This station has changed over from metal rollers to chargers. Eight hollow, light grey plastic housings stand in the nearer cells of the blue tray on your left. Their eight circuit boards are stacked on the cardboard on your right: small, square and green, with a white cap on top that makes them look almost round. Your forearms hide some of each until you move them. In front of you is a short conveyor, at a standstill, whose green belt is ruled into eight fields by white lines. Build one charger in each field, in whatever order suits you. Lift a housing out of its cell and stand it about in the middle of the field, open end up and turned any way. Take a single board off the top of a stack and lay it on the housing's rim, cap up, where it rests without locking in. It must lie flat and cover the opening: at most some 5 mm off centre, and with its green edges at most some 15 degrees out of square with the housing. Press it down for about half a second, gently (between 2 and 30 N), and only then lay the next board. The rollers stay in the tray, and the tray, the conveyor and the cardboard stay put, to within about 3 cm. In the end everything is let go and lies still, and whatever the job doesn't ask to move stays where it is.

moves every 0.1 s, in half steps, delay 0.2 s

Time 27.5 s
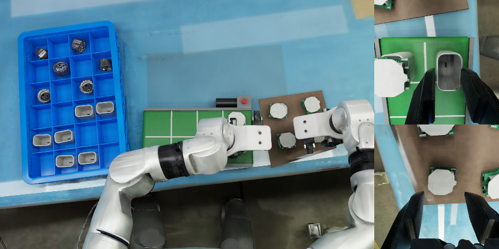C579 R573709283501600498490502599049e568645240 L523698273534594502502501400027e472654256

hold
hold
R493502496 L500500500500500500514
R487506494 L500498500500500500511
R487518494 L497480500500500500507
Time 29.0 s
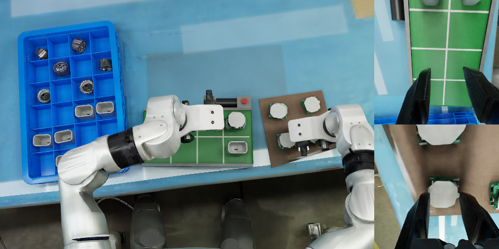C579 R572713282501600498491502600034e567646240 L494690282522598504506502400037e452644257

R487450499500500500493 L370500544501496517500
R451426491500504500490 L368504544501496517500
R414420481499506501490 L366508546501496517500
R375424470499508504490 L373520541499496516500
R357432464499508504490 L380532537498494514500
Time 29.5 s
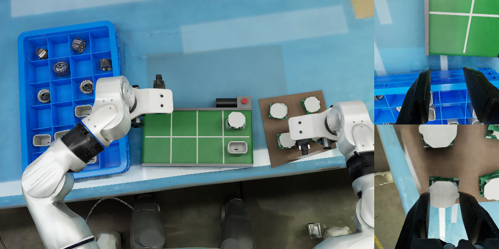C579 R567702281503600499493502600034e568640239 L464691292509600504507503400037e441641253

R351444462499510501504 L404530528499494513500
R357452461499512501500 L426524522499494510500
R387472467497510500490 L458514510500496506500
R418486477499510501490 L475508504
R457494488500506500504 L486502501e500492500
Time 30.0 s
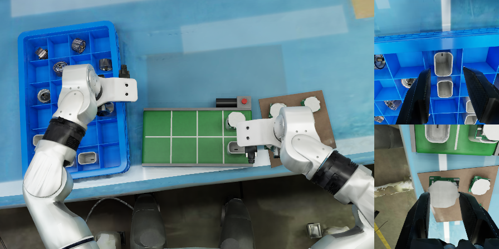C579 R539691275502600497497503600033e565633242 L448696298501600503509503400037e440643252

R479494497 L489500501e501490501
R493494502503500503490 L494500497
R492496503 L493500499
R490496502 L494498500
R492498500501498501504
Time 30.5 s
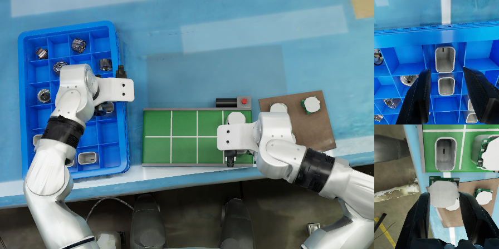C579 R532690273502600497502503600034e561633246 L446697298499600503509503400037e440642253

R494498500
R497500500500500500490
hold
hold
R500500500500500500504
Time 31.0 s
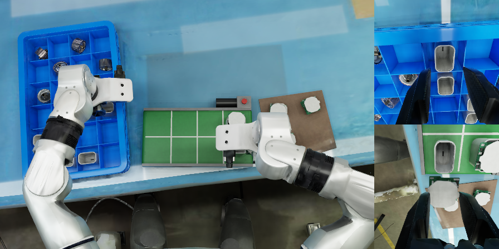C579 R531690273502600497500503600033e561633246 L445697298500600503510503401037e440642252

hold
R500500500500500500490
R492502500 L499510501
R485504502 L499518501
R473510503500500500504 L500530500
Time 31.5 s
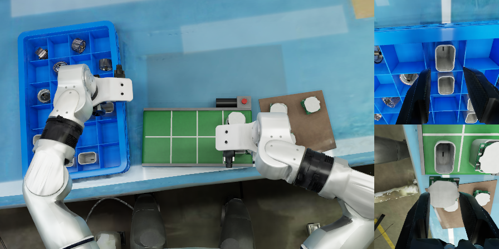C579 R531690273502600497501503600034e560634247 L445697298500600503510503401037e440642252

R468514503 L503536497
R468520503500502500490 L503536497
R475522504 L501532499
R486522503 L500526497
R493520505500502500504 L501520496
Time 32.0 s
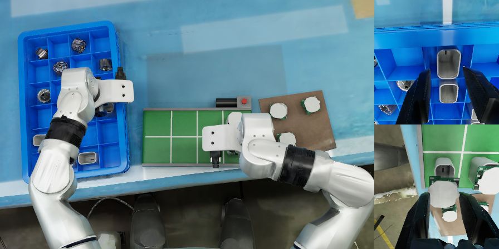C579 R524693273502600497500503600033e556636250 L445702299500600504511504401037e442645253

R499512504 L501512496
R500506503503500500490 L504508496
L504508496
L504506496
R501498501500500500504 L504506496
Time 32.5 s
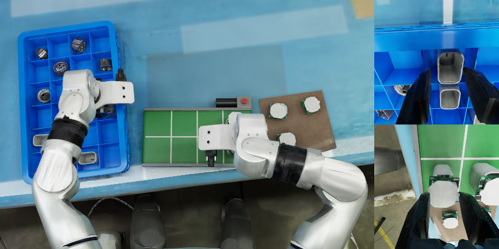C579 R523696273501600497501503600034e554639251 L445704299500600504511504401037e442646253

L503506497
R501500501500500500490 L501504499
hold
hold
R501500501501500499504
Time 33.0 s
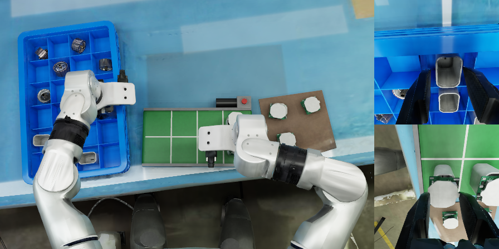C579 R523696273501600497501503600034e554639251 L445705298500600503510503401037e442647253

hold
R501502501500500500514 L499500499500498500481
R500502500500500500513 L499502499500498500481
R500492500500500500509 L500502500500498500489
R500480500 L500500500500500500492
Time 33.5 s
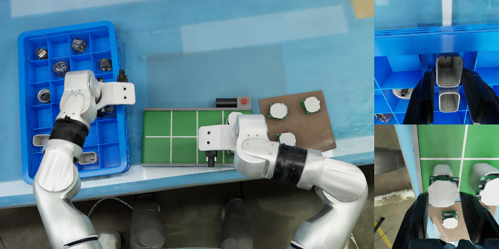C579 R523696274501600497501503600041e554639251 L445705298500600503510503401028e442647253

R500476500 L500490500500500500492
R500482497 L500480500500500500492
R495492493497500500467 L500458500
R490498491497500500467 L500440503
R491506492497500500480 L500428503
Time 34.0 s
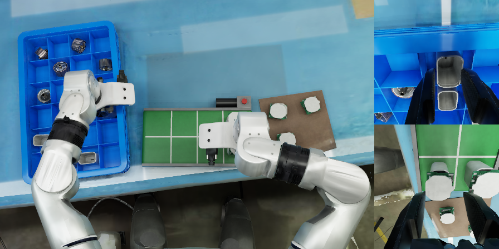C579 R523693274502600498501502600039e554637251 L445703298500600503510503401027e442646253

R491512495 L503428500
R497514494 L501444499
R498514490 L500460500
R500510492 L500480500
R501508493 L499488501
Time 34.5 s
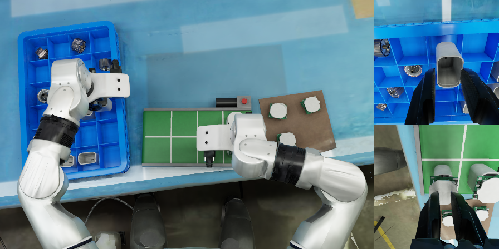C579 R522694273502600498501502600014e554638252 L445690298500600503510503401027e440639252

R501508493 L499494501
R501508493 L497494503
R501508493 L499494504
R501508493 L497494503
R501508493 L499494501
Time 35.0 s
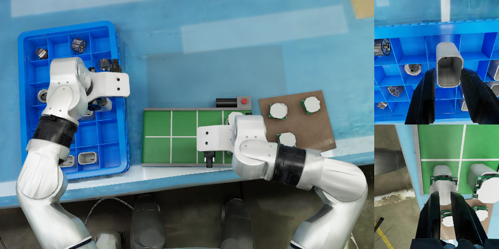C579 R522694273502600499501501600014e554638251 L445689298501600503510502401027e440638252

R501508493
R501508493
R501508493
R501508493
R507484495497504503536
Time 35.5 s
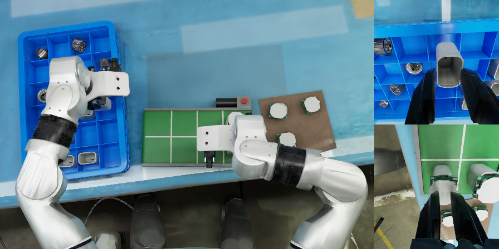C579 R522694273502600499501501600014e554637251 L445688298500600503510503401027e440638252

R514462499497506503536
R543458518499528513523 L528500496
R565468535501546523505 L555500493
R589492551504564531500 L606502485499504499490
R592504559509568532500 L643504479499508499490
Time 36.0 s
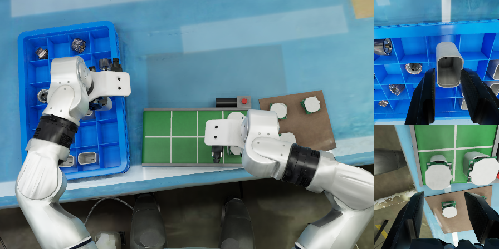C579 R528689275498600499511501599049e558635248 L447688298500600503511503401027e441637252

R594518564514570532500 L666502473499510499490
R595522568520572532500 L668502470499506499490
R595526568524572530500 L666500470500504497490
R595526571527572527500 L666500473500504497490e626496510
R591534567529570524500 L645512478500502497490e629506496
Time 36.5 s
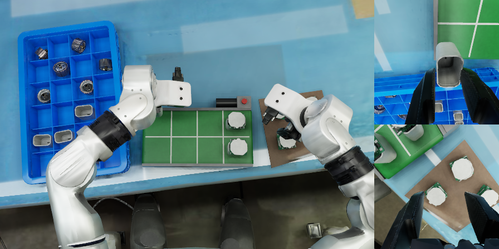C579 R551693287481597513560502580049e568641240 L479688293499600503502503400027e455637257

R586544563529570521500 L628530481499500499490
R560542547526556516500 L573550491
R541536535522542512500 L538558500
R518516519513522506500 L503544508
R503504511507510504500 L502530504
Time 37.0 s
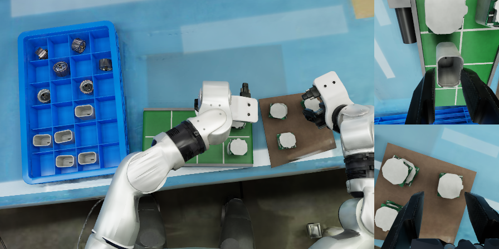C579 R569704298481590539591500542049e569650238 L508693288500600502499502400027e480640255

R499496504 L497512506
R496498502 L497510500
R496500499 L499506499
R496500499 L499506499
L499506499
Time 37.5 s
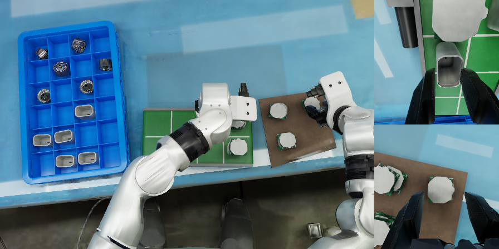C579 R571705300483588544593500536049e568652238 L509697289501600503501503400027e482643254

L499506499
L499506499
L499504499
hold
hold
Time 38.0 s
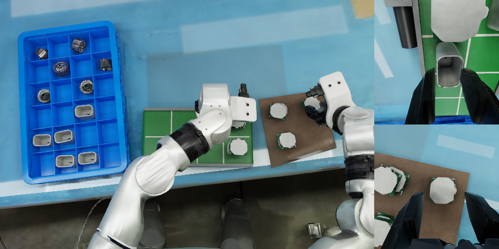C579 R570705300482588545593501536049e568652238 L509698289500600503501503400027e482644254

hold
hold
R497514503 L500500500500500500514
R497528506 L500498500500500500511
R497532506 L497484500500500500507
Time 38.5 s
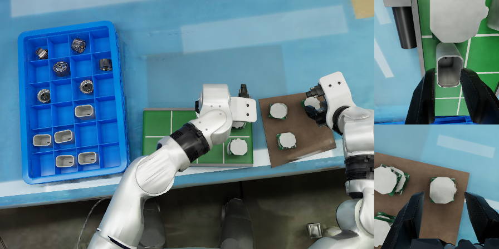C579 R570706300482588544593501536049e568652238 L509698288500600503500503400028e482644254

R502526504 L496470499
R504514501 L481456494500500497500
R501506501 L471454487498498496500
R501502499499498499477 L445466474497498489500
R500500500500498500477 L432482465498500485500
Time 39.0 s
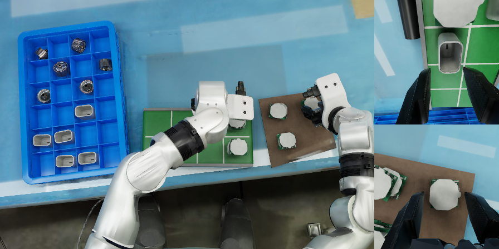C579 R570710301482587545594502535049e567654239 L505693289499600504501504400037e476641256

R500500500500498500487 L413490459498498482500
R500500500500498497493 L419494453498502482500
R500474500500492497493 L416492456499500480500
R500448500499486499493 L416492459500502479500
R496408499500466500490 L416490461502502477500
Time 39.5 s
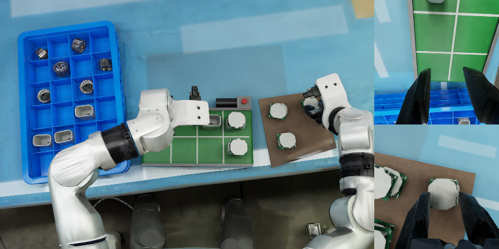C579 R570709300481588545593501536034e567652239 L480691283508600503508502400037e447638254

R490386496500446500490 L419488464502504477500
R460402485499436499490 L418488466505504477500
R428432475497434497504 L418488468505502477500
R391466465496432499500 L418496468505502477500
R365476467499426499490 L419502473505502477500
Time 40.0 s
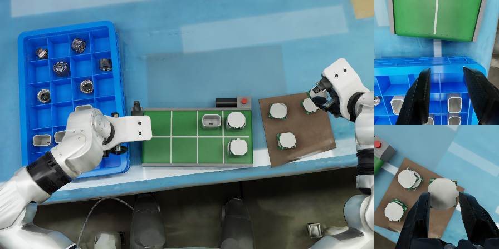C579 R566689301468587538578501563033e568644239 L458691275518598504513502401037e427637240

R354490464499424501490 L427512479505502477500
R354496467501424501504 L436514487508502480500
R358508468501426501500 L453514492506502484500
R366516469501428501490 L464508495505500488500
R396518475501444501490 L486500501502498491500
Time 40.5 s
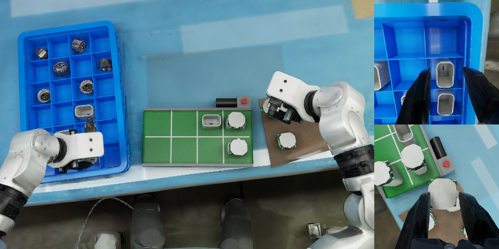C579 R537686293454588514533502594033e567642241 L439695268530595505513501401037e419635225

R423514481501458501504 L494496503503498494500
R461504492503478500500 L502494504
R480498498501490501490 L503494503
R494494503 L503496503
R494492503501500501504 L503494503
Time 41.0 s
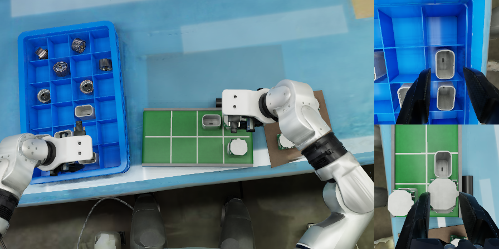C579 R519690289452588498500502600033e561645247 L436696268532594506513502401037e418635224

R494492503 L503494503
R494494503501500501490e497508500 L502496504
R494496503e497510500
R497494503501500501504
R500496503
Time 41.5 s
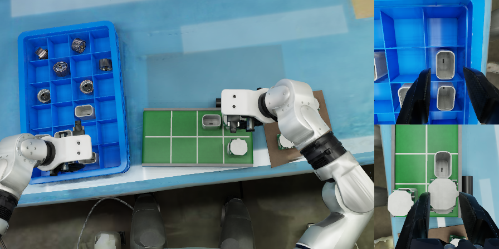C579 R519690289452588498500502600033e560645247 L436696268534594506514502401037e418635224

R500500500500500500490
hold
R492500500501500501504 L501510499
R482502499 L503518497
R463508499500500500490 L501528499
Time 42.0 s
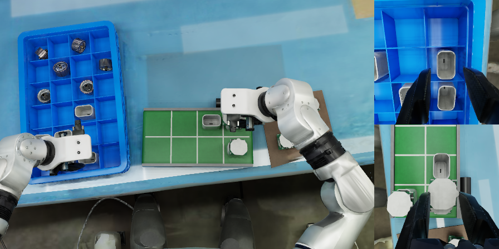C579 R518689289451587498500502600033e560646247 L436696268534594506514502401037e418635224

R453512498 L499534499
R455516499500502500504 L496534499
R463522499 L496532499
R477526498499502499490 L494524497
R489530498 L494518497
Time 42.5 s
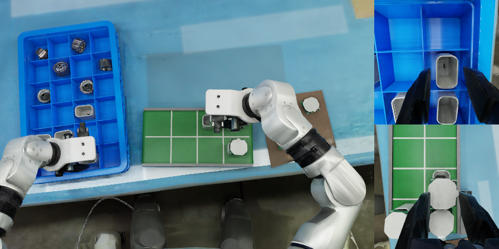C579 R511691289451587499500501600033e557647249 L437702268535593507514502401037e418637225

R499522499499502499504 L494510497
R499512499 L496506499
R500506497500500500490 L497504497
R500504497 L497504497
R500504497499498499504 L497504497
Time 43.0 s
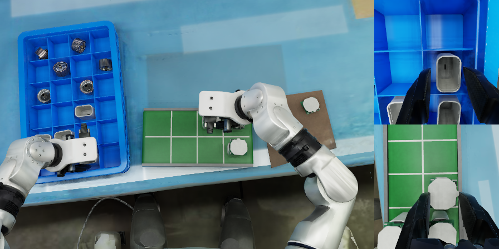C579 R508694289451587500502501600033e555649250 L437704268535593507514502401037e418638226

R500504497 L497502497
R501504499500498500490
hold
R499502499500500500504
hold
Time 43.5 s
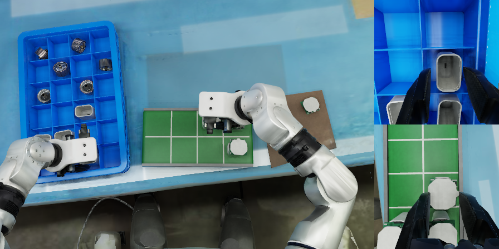C579 R508695289451587499501502600033e555649250 L437704268534594507514502401037e418639226

R500500500500500500490
R500502500500500500514 L499502499500502500481
R500502500500500500513 L500502500500502500481
R500494500500500500510 L500500503501500499489
R500484500 L500500503500500500492
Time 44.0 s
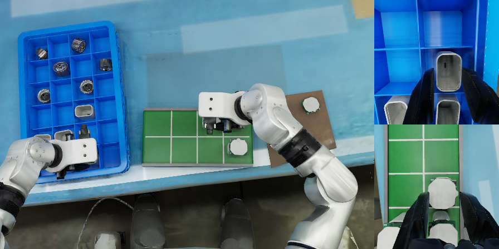C579 R508695289451587499501502600040e555649250 L436705268534594506513502401028e418638226

R500480500 L501490501500500500492
R500480500 L501480501500500500492
R497488500499500501467 L501458501
R493492499499500501467 L502440504
R493502499500500503480 L503428506
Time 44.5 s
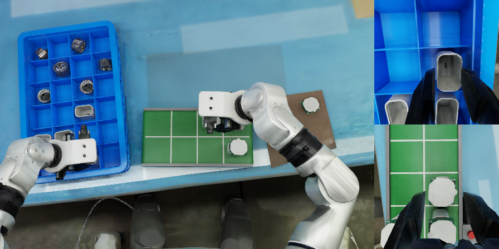C579 R509693289452588499501501600040e555648250 L436703267533594505512501401027e418638225

R494508500 L506426503
R497510497 L504442501
R498510496 L504458501
R501508496 L506478503
R501508496 L504486504
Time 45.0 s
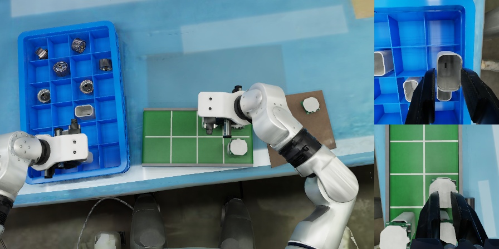C579 R508694289451587499500501600014e555649250 L436690268533594506513502401027e418632222

R501508496 L503492503
R501508496 L502494504
R501508496 L502494504
R501508496 L503494506
R501508496 L502494504
R501508496 L500496503
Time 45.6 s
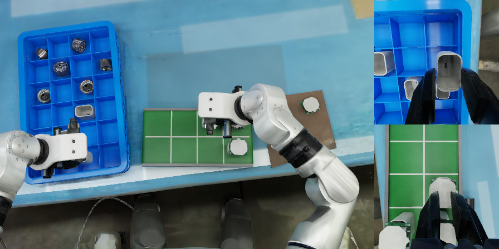C579 R508694289451587500500500600014e555649250 L436688268533594505513501401027e418632222

R501508496
R501508496
R501508496
R508486497496504499535 L524500503
R517462499496508499535 L550500505
R558460507497530500522 L598502505500504500490
